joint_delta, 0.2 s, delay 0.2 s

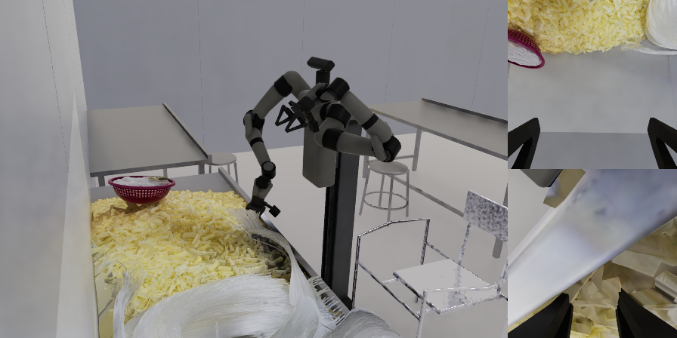R joints -44 18 -102 -93 -41 44 -58, 297 -12 15, 15 -15 -98, 68 74 -1, 34. L joints 48 78 126 -135 20 -67 -82, 274 252 522, 77 0 -64, -1 100 -1, 89. Camera 899 1707 932, -31 -89 -34, -94 33 0

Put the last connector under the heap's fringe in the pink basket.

R500502502498501499504470
